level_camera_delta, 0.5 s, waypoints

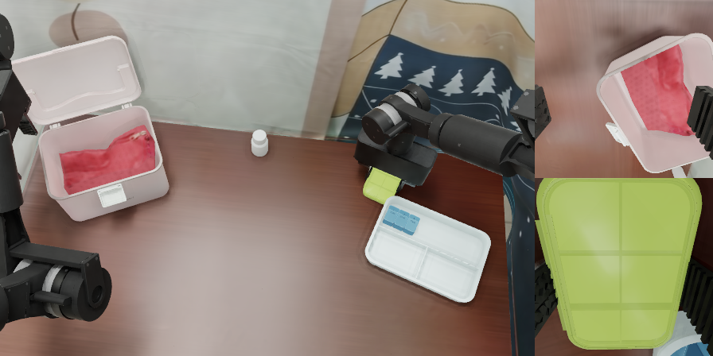R 244 1027 526, 2 100 0, 89 -1 -46, 63. L -419 812 471, -1 100 2, 12 -2 99, 80. Camera 1045, 0 89 46, 100 0 0

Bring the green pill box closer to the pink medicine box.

R486496514500499500459
